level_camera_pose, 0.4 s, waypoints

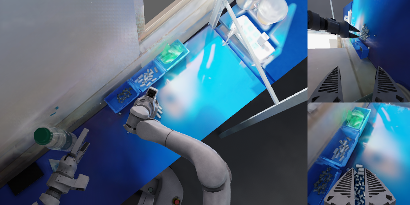R -12 1348 311, 15 90 42, 90 5 -43, 33. L -282 1243 125, 35 37 86, -16 93 -33, 119. Camera 1393, 0 98 22, 100 0 0
R497837328515590542590505457033 L429811281535537586484593467119

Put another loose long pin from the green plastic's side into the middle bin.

R499837332514590542591505458033
